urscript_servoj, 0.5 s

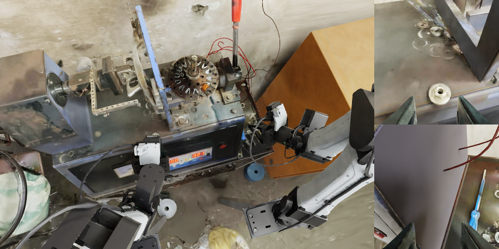R joints -35 118 21 32 -48 -37, 283 -274 249, 67 44 -60, 35 -90 -27, 41. L joints -40 102 9 63 -24 -12, 291 79 331, 87 -19 -45, -22 -97 -2, 38. Camera 122 17 1015, 28 -7 -96, -26 -97 0
servoj([-0.6044, 2.0522, 0.3722, 0.5656, -0.8350, -0.6425]) # right
rq_move(148) # right
servoj([-0.6904, 1.7751, 0.1589, 1.1054, -0.4121, -0.2057]) # left
rq_move(156) # left

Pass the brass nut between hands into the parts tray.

rq_move(147) # right
servoj([-0.6660, 1.9372, 0.2293, 1.2021, -0.3933, -0.1728]) # left
rq_move(154) # left
